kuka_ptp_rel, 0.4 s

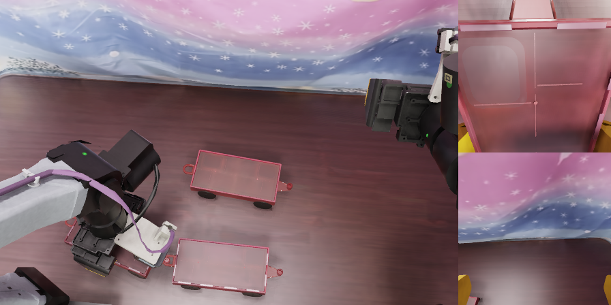R joints 22 53 66 -48 19 12, 277 -223 321, 84 -2 -54, -1 -100 1, 93. L joints -32 74 35 -55 0 76, 136 192 37, -5 3 -100, -95 30 6, 73. Camera -79 -12 827, 44 4 -90, 9 -100 0

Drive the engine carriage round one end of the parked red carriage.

L: PTP_REL {A1 0.07, A2 -0.33, A3 0.07, A4 -0.12, A5 0.07, A6 0.20}
L: GRIP(88.2)
